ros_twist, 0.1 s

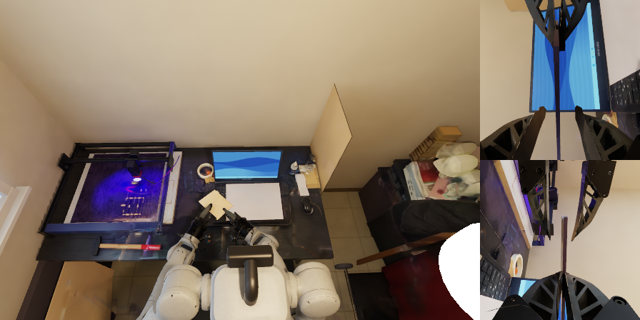R 371 92 166, 70 72 0, -1 1 100, 3. L 388 154 167, 89 -45 0, 0 0 -100, 35. Camera -82 31 1292, 55 -2 -84, -2 -100 0

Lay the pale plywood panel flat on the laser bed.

right_twist: {linear: {x: 0.000, y: 0.000, z: 0.000}, angular: {x: 0.00, y: 0.00, z: 0.00}}
right_gripper: {position: 0.000}
left_twist: {linear: {x: 0.000, y: 0.000, z: 0.000}, angular: {x: 0.00, y: 0.00, z: 0.00}}
left_gripper: {position: 0.031}
